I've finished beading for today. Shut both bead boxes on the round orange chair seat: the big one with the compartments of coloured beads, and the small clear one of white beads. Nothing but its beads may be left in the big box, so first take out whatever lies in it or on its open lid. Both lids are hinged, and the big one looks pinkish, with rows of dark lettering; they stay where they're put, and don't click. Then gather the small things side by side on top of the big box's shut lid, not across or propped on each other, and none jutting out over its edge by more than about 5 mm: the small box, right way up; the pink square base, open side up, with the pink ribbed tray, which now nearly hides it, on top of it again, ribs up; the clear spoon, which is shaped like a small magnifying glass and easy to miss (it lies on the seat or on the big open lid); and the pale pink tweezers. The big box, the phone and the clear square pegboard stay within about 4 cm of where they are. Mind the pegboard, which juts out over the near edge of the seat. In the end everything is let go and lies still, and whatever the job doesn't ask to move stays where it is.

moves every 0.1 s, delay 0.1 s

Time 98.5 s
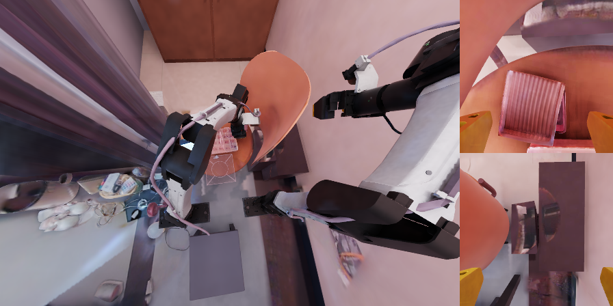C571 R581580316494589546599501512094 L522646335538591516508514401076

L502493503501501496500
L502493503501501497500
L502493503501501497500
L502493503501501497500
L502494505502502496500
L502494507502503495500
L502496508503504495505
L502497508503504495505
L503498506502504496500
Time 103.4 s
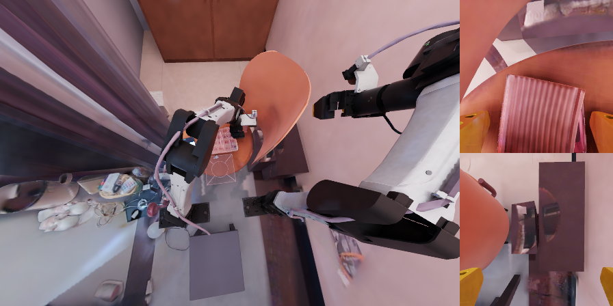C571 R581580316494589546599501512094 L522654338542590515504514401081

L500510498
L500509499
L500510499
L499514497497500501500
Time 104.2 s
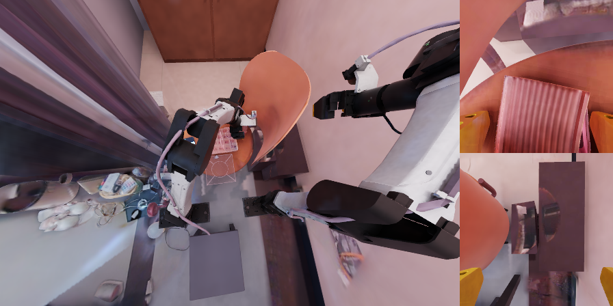C571 R581580316494589546599501512094 L522654338543589515504514401081

hold
L500504500500500500495
L500507500499500501495
L500510500
L500509500
L500509500499500501495
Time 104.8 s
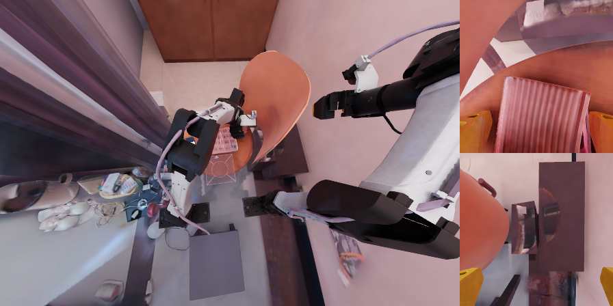C571 R581580316494589546599501512094 L522654338543589515504514401077

L500509500499500501495
L499509500499500501491
L499509500499500501493
L499509500
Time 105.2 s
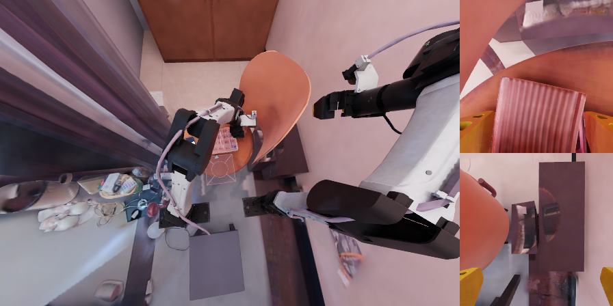C571 R581580316494589546599501512094 L523655338544589514504514401066

L499508500
L499508500
L499508500
L499508500499500501495
L499508500499500501495
L498508501500500502492
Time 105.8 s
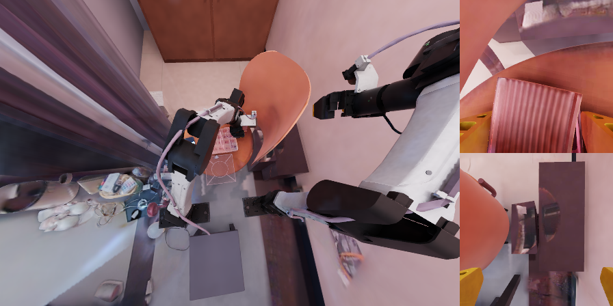C571 R581580316494589546599501512094 L523655338544589514504513401062

L498508501500499502494
L498508501
L498507501
L497508500
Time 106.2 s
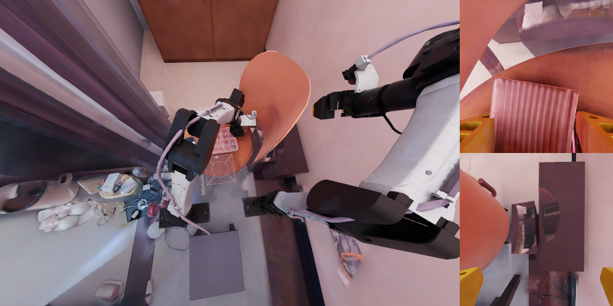C571 R581580316494589546599501512094 L523655338544588514504514401057

L497508500
L498508500500499502495
L497508500499499502495
L497508499499499502490
L497507499499500502490
L497507499499499502490
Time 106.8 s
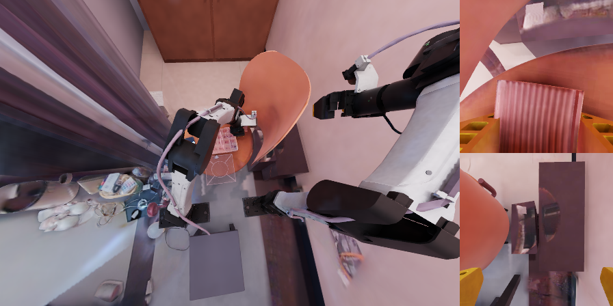C571 R581580316494589546599501512094 L523655338545588514504514401049

L497507499499499502495
L497507499499499502495
L497507499499499502495
L497507499499499502505
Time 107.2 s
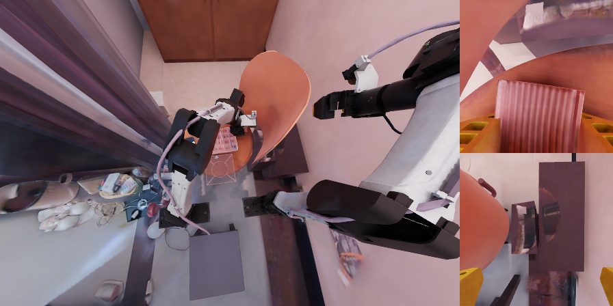C571 R581580316494589546599501512094 L523655338545588514504514401049

L497507499
L497507499
L497507499
L497507499
L498507499
L498507499
L498487499502500501500
L498466499504500500500
L495447499508499499500
L494426500513499497500
L484430498514498502500
L472444493512496508500
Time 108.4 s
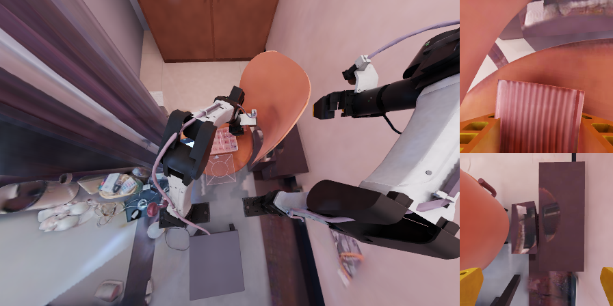C571 R581580316494589546599501512094 L520645337542589519505519402049

L468465491509496511500
L462479489507495514500
L458480489507494515500
L460476490508495514500
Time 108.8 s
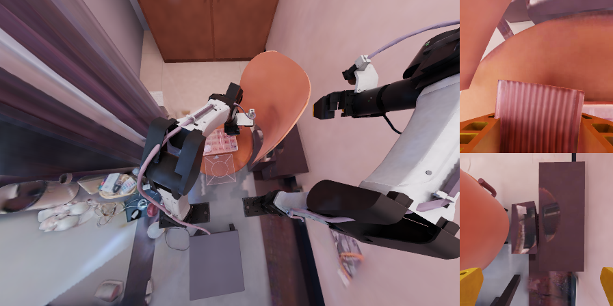C571 R581580316494589546599501512094 L509643332526594523507522403049

L459472492509495515500
L457473490509495516500
L460476491509495515500
L458477490509495515500
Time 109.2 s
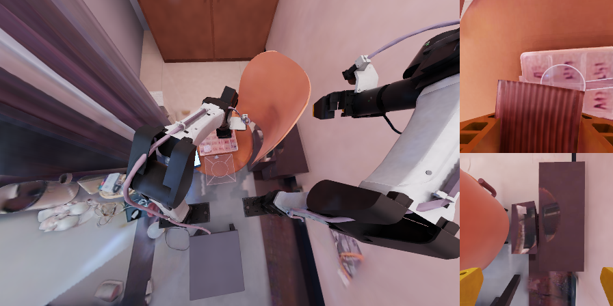C571 R581580316494589546599501512094 L497641328509596527508527404049

L456478489508494516500
L459477489508494515500
L457477490508494516500
L455478488508494517500
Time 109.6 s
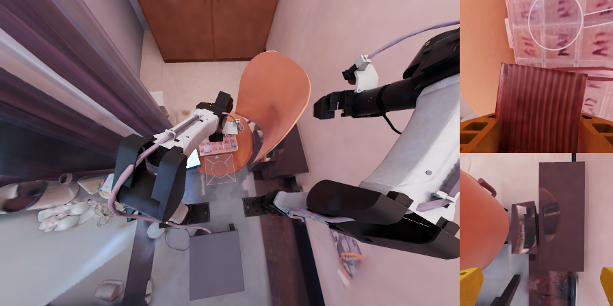C571 R581580316494589546599501512094 L486641324491595530508531405049

L458479489508495516500
L472479494511478504500
L485479499514462492500
L492480501518448482500
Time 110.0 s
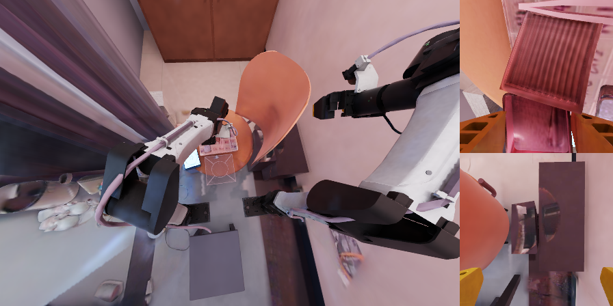C571 R581580316494589546599501512094 L476640321477592531519536409049

L495481501520441477500
L496481501521437475500
L497481501522435474500
L497481501522435474500
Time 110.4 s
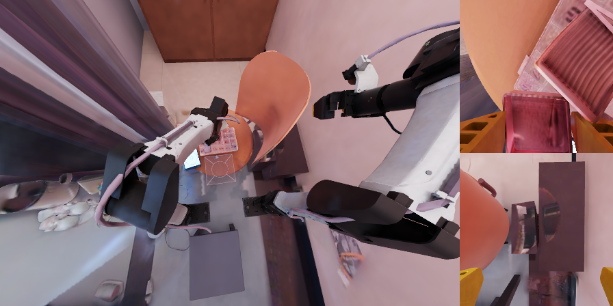C571 R581580316494589546599501512094 L476640321477592532571538441049

L497481501522434473500
L497481501522434473500
L497481501522434473500
L498493501518452480500
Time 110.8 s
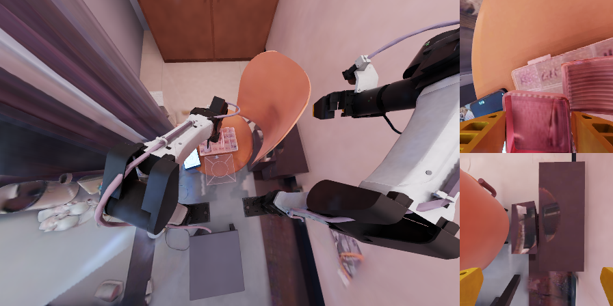C571 R581580316494589546599501512094 L476640320476592532597524502049

L498503501513470487500
L497509500508484493500
L497504499505491496500
L497505499503495498500
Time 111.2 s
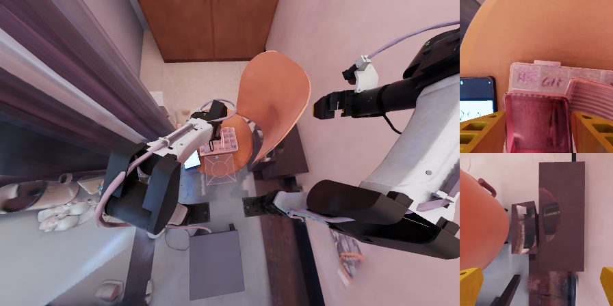C571 R581580316494589546599501512094 L476644321477591535595514526049

L497506500503497499500
L498507500502498499500
L497506499
L497507498
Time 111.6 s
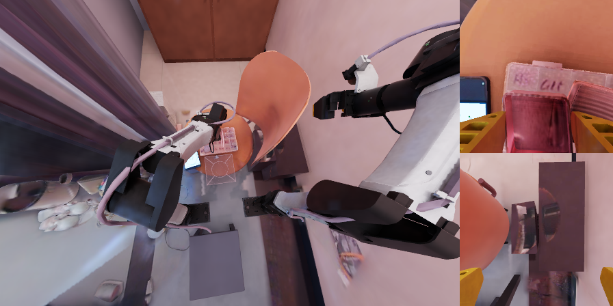C571 R581580316494589546599501512094 L476646322477590537595512528049

L497510497
L498512495
L498515493
L498515492497499500500
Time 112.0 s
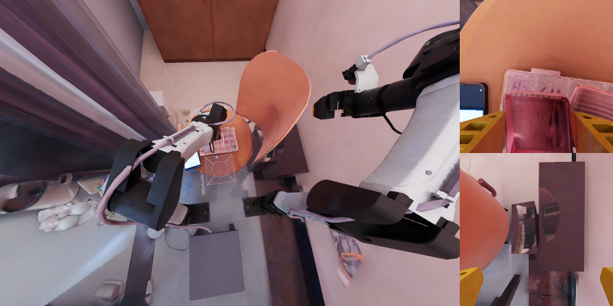C571 R581580316494589546599501512094 L476647323477589540595511529049

L498515490496499499500
L498515489495499499500
L498515489495500500500
L498514489495500500500
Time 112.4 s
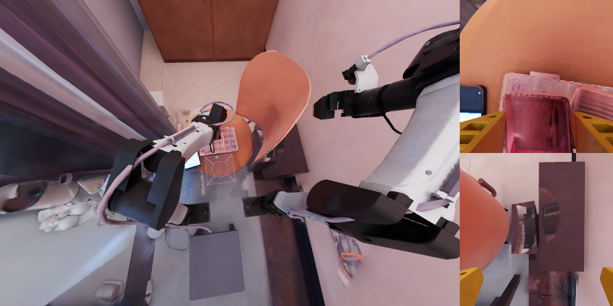C571 R581580316494589546599501512094 L476647324477588541595511530049

L498514489495500500500
L498514488495500500500
L498514488495500500500
L498514488495500500500
L500508486496500499500
L502501484497500499500
L501501487497500499500
L500502490497500499500
L500501492497501499500
L500501491497501499500
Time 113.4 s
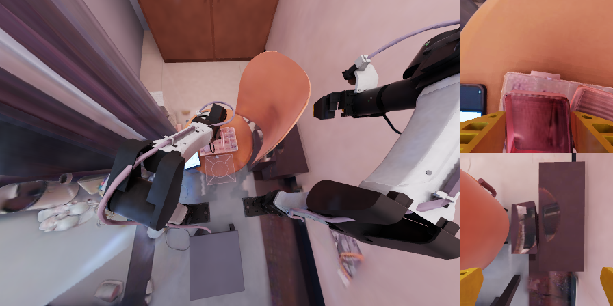C571 R581580316494589546599501512094 L476647323477588541594510531049

L501501492497501499500
L501501491497501499500
L501501492497501499500
L501501492497501499500
L501501492497501499500
L501501491497501499500
L501504491497501499500
L501507490497501499500
L500509490497501499500
L500512488496501499500
L500500500500500500500
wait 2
L501498499
L501498499
L500497499
L500496498
L501495498
L501494498
L500493498
L500493499
L501482499503500499500
L501471499506500498500
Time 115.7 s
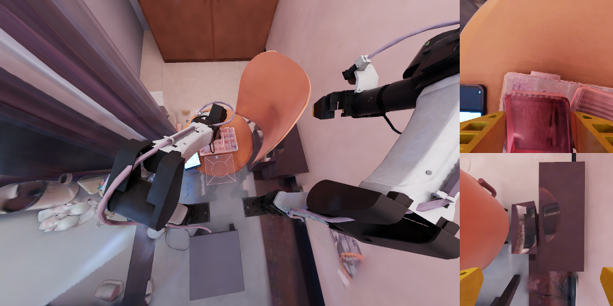C571 R581580316494589546599501512094 L476647323477588541594510531049

L501470499505507497500
L502470502505515496500
L503476501502522496500
L502482501501526497500
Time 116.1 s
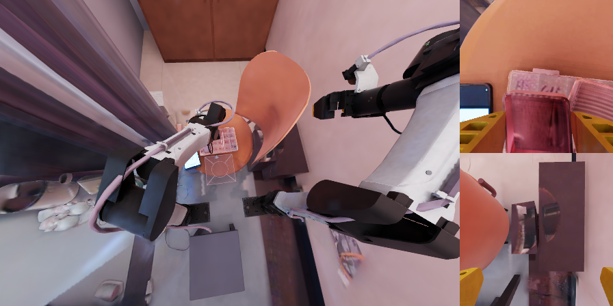C571 R581580316494589546599501512094 L476643322482589542597509523049

L504484500501528497500
L505484500502530497500
L506483500503531497500
L506482500504531497500
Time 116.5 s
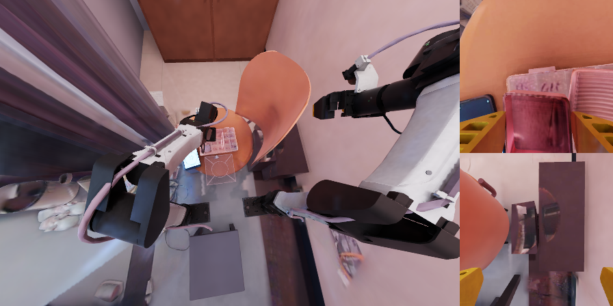C571 R581580316494589546599501512094 L474644322493590542600508498049

L507482500505531496500
L507482501506531496500
L508482501507532496500
L508482500508532496500
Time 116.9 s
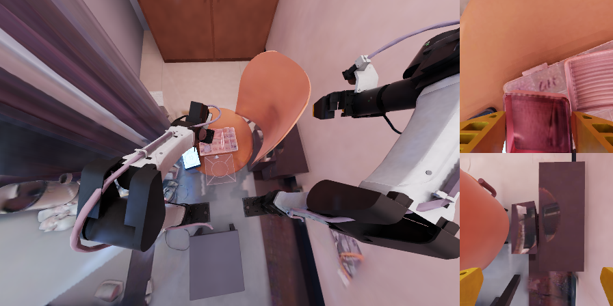C571 R581580316494589546599501512094 L474644322506591542596507472049

L508482500508532497500
L509481500507532498500
L509481500507532500500
L508482500506532501500
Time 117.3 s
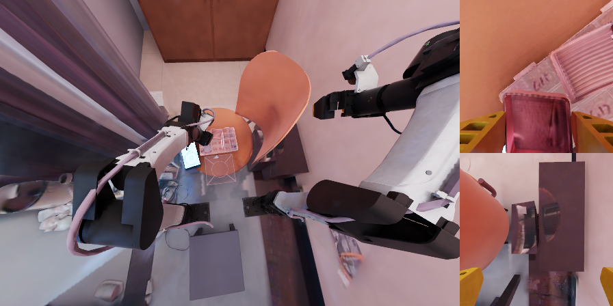C571 R581580316494589546599501512094 L474644321518591538584506447049

L507481504506531501500
L507481507506531500500
L507483508507531500500
L507484507507531500500
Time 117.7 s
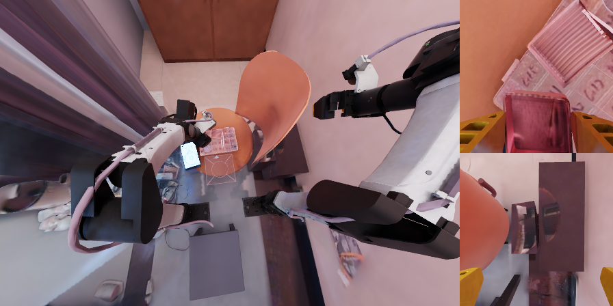C571 R581580316494589546599501512094 L473644320525592531566508426049

L507484507507531499500
L507484508508531498500
L506484508509531498500
L506484507509531497500
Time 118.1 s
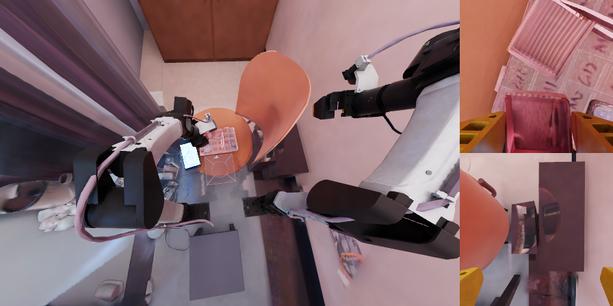C571 R581580316494589546599501512094 L473645319531592523543508410049

L507484507509531497500
L507484507509531496500
L507483508509523496500
L506482509509515495500
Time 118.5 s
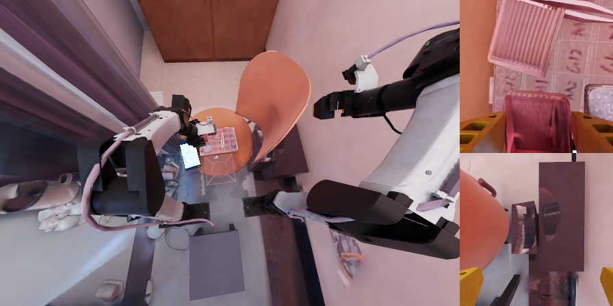C571 R581580316494589546599501512094 L473646319536592515518509402049

L506482508508508495500
L506483507506505495500
L506483506505503495500
L505483507505502495500
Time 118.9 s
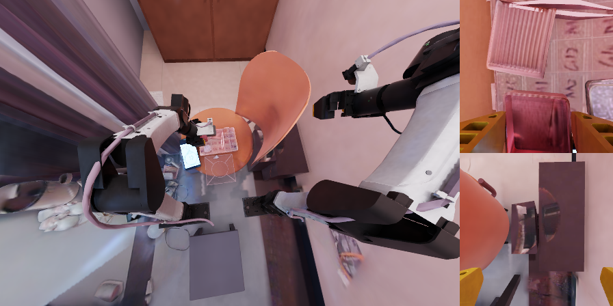C571 R581580316494589546599501512094 L473645319537592515512511401049

L505483507505502495500
L505483507505502496500
L505484507505502496500
L505484506504502496500
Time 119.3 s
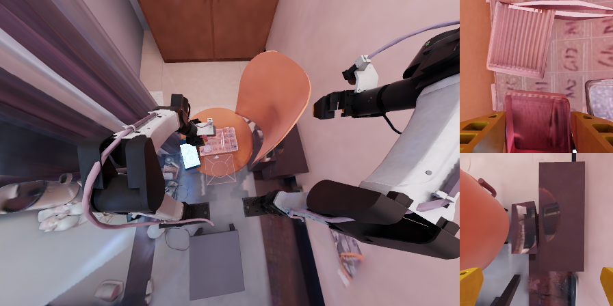C571 R581580316494589546599501512094 L473645319537592515512512401049

L505484506504501496500
L505483507505501496500
L505483507505501496500
L505484507504501496500
L505484507504501496500
L505483507505501496500
L505483507505501496500
L505484506504501496500
L505484506504501496500
L505483507505501496500
L505484507505501496500
L505484506504501496500
L505484506504501496500
L505484507505501496500
L505484507505501496500
L506484509504501496500
L507484512504501496500
L508483515505501496500
L508484513504501496500
L507484510504501496500
L507484508504501496500
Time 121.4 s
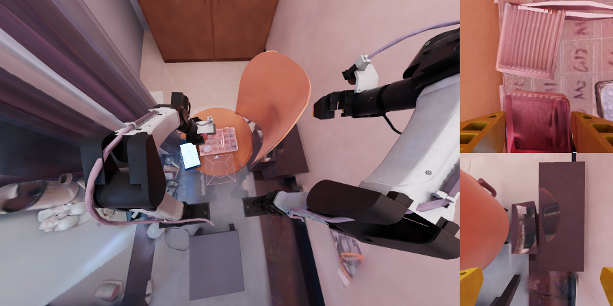C571 R581580316494589546599501512094 L473645322537591516512512401049

L507484506504501496500
L507484506504501496500
L507484506504501496500
L507484506504501496500
L507484506504501496500
L506484506503501496500
L505487504503501497500
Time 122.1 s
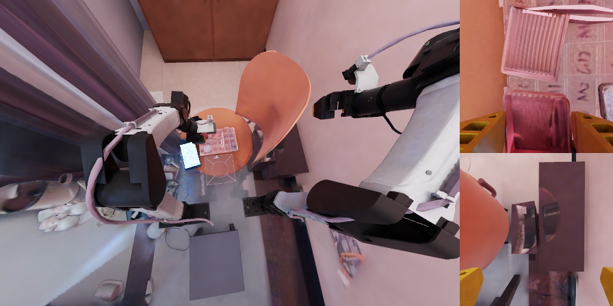C571 R581580316494589546599501512094 L474644323539591516512513401049

L504490503503501498500
L503492501
L502492501
L502492501
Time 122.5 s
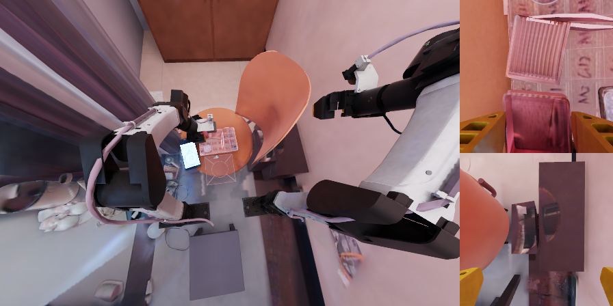C571 R581580316494589546599501512094 L475643323540590517512513402049

L502492501
L502493501
L502493501
L502493501
L501493501
L501493501
L501493501
L501493501
L501493501
L501494501
L501496501
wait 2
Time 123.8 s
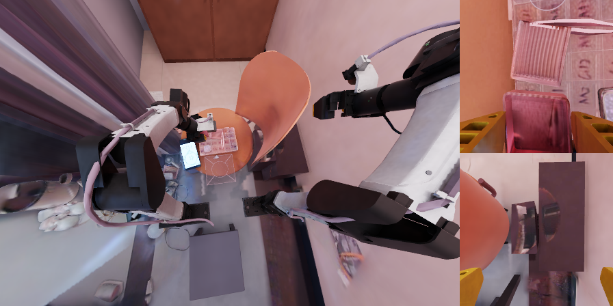C571 R581580316494589546599501512094 L475642323541590518511515402049

hold
L498501500500499500500
L496502500
L495504500498498500500
L494507499498498500500
L495507499
L495510499497498500500
L495513498496498500500
L495514498495498500500
L495517497494498500500
L495520496494498500500
L495520496494498500500
L495520495493498500500
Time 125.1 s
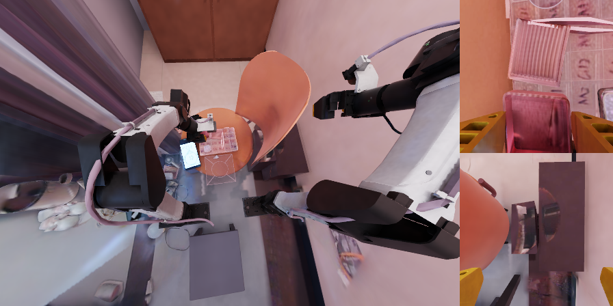C571 R581580316494589546599501512094 L475643323541590517512513402049

L495522495493498500500
L495522495493498500500
L495521495493498500500
L495521494493498500500
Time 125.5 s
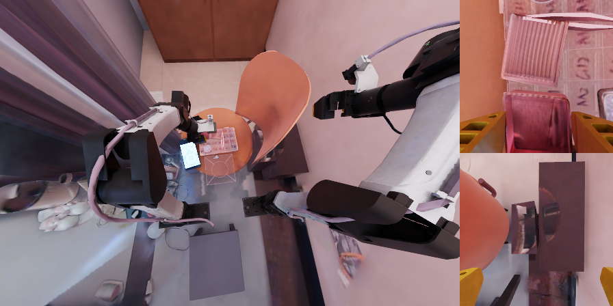C571 R581580316494589546599501512094 L475645323541590514512511401049

L495521495493498500500
L495521494493498500500
L496522494493498500500
L496520494493498500500
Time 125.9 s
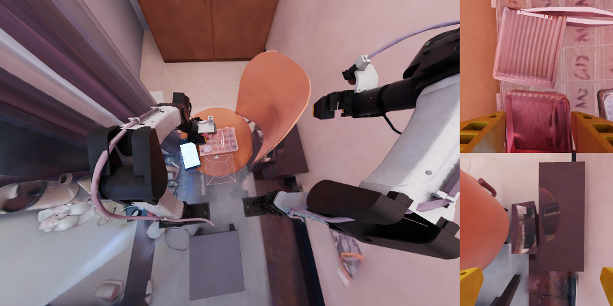C571 R581580316494589546599501512094 L475648322541591512512508401049

L495521493493498500500
L496522493493498500500
L496521493493498500500
L496522493493498500500
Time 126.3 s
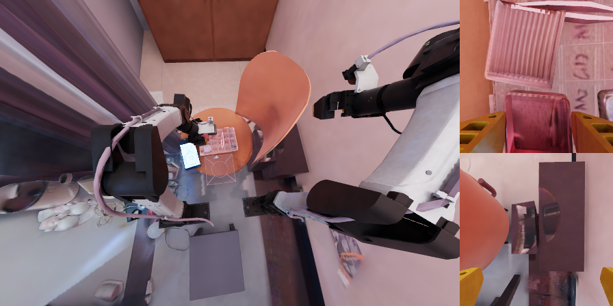C571 R581580316494589546599501512094 L475649322541591510512506401049

L495525491492498500500
L500500500500500500500
hold
hold
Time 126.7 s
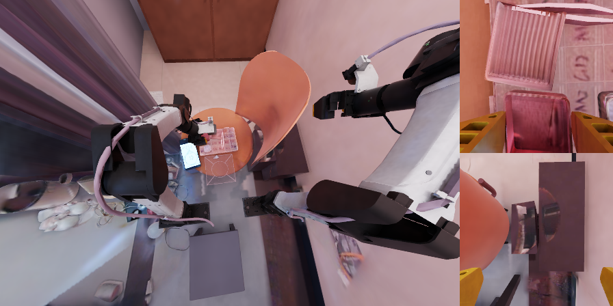C571 R581580316494589546599501512094 L475649322542590510512506401049

L498501500
L498500500500499500514
L498498500
L498498500
L498498500500500500496
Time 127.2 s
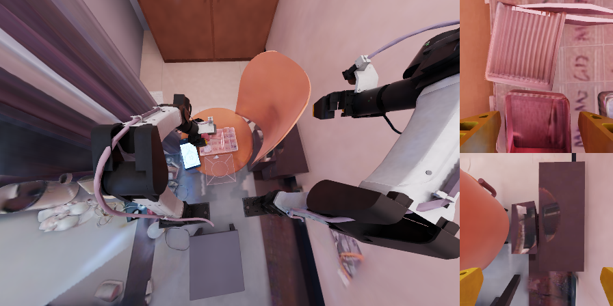C571 R581580316494589546599501512094 L475649322542590510512506401062

hold
hold
hold
hold
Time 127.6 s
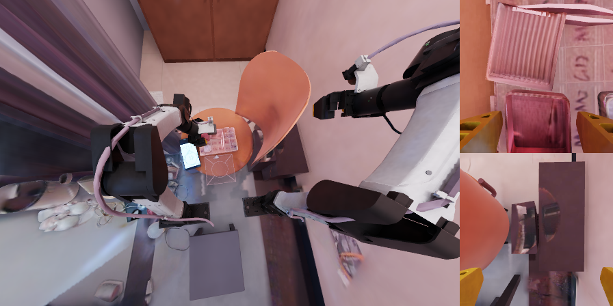C571 R581580316494589546599501512094 L475649322542590510512506401059

hold
L500477502506500500500
L501456502512500501500
L512456506509503504507
L523471507501507508507
L531496508492509512513
